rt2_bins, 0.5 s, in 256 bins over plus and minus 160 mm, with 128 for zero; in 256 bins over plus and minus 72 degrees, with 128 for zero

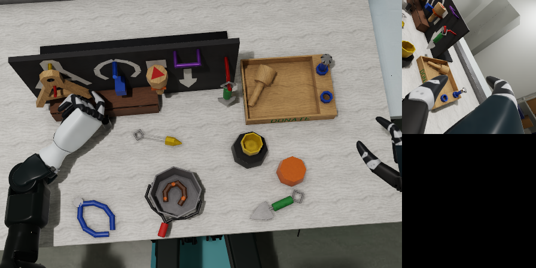R 443 -318 259, 76 63 -14, 48 -40 78, 57, tips -5 54 202, 1 123 199, -12 80 139, -35 88 135, -57 99 133. L 613 256 123, 96 -3 -26, 11 -87 48, 15, tips -15 91 186, -7 158 172, 5 111 123, 28 117 119, 51 127 115. Camera 150 28 1231, 30 -2 -95, -6 -100 0

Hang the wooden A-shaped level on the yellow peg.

0 128 128 128 128 128 128 89 128 128 128 128 128 128 128 128 128 128 128 128 128 128 128 132 130 127 129 128 127 255 128 128 128 128 128 128 128 128 128 128 128 128 128 128 128
